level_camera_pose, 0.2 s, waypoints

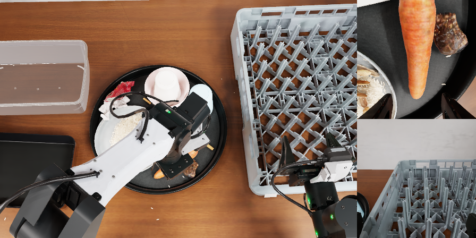R 274 705 226, -9 6 99, 100 4 9, 94. L -21 816 206, -2 100 -1, 59 0 -81, 44. Camera 888, 0 93 36, 100 0 0
R569676306491506599600504509094 L495704302498600499559500419044

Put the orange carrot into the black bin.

L495706302498600499559500419044
